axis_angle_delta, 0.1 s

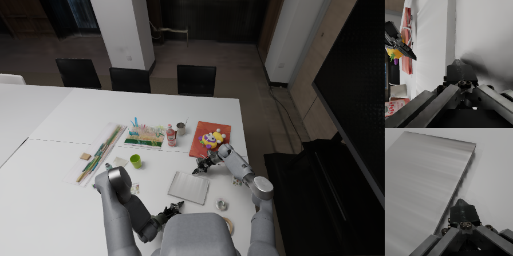R 607 -4 18, -13 72 -68, 98 18 0, 0. L 413 60 10, 67 -58 -47, -48 15 -87, 0. Camera -48 10 1161, 69 -1 -72, -2 -100 0

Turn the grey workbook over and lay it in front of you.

right position: -0.1 -0.2 -0.4; rotation: -0.94 0.04 0.34 0.7
left position: 0.0 0.0 -0.6; rotation: -0.52 -0.18 -0.83 0.2
